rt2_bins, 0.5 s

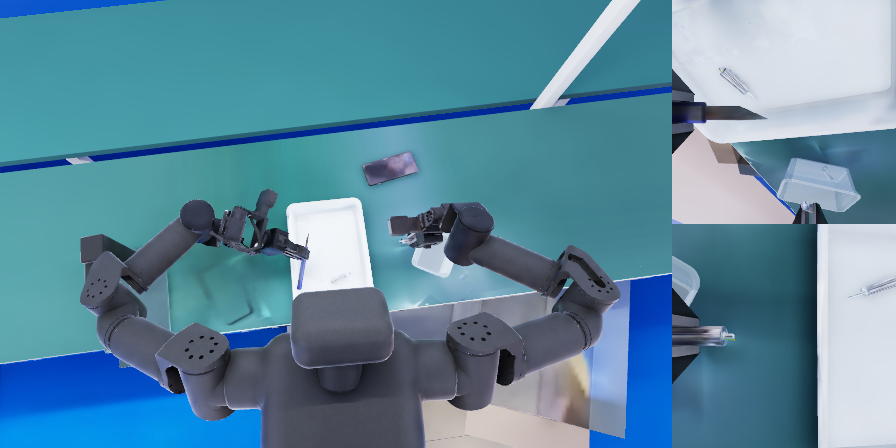R 339 -225 128, 0 23 -97, 100 7 2, 13. L 301 90 168, -20 -72 -67, -10 -66 74, 15. Camera 23 1 1298, 30 -1 -95, -4 -100 -1

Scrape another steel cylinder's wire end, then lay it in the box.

0 126 73 114 96 126 146 255 135 147 134 128 128 128 255
